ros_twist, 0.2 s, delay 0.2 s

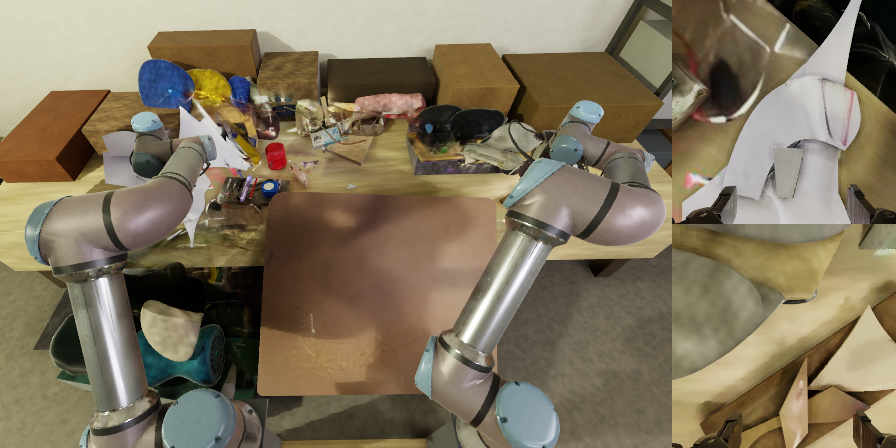R 741 -660 77, 10 0 -99, -1 -100 -1, 88. L 757 604 60, 8 6 -99, -64 77 0, 87. Camera -108 36 922, 63 1 -78, -1 -100 -2

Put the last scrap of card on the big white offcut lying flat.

right_twist: {linear: {x: 0.000, y: 0.000, z: 0.000}, angular: {x: 0.00, y: 0.00, z: 0.00}}
right_gripper: {position: 0.088}
left_twist: {linear: {x: -0.022, y: -0.009, z: 0.044}, angular: {x: 0.00, y: 0.00, z: 0.00}}
left_gripper: {position: 0.088}
